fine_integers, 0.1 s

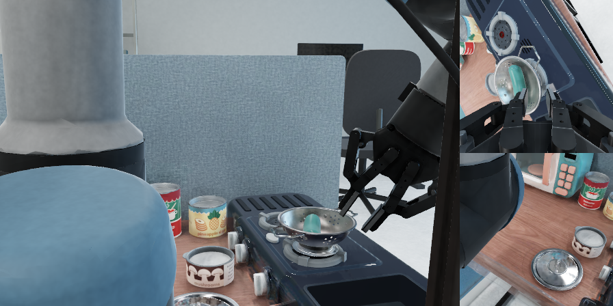R 251 -301 113, 28 43 -86, -49 -71 -52, 26. Camera -211 -50 287, 96 -18 -20, -18 -98 0
25101,-30110,11259,-24964,7699,-1972,2588

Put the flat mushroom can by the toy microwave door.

25942,-27914,14643,-25136,10716,-1663,4984
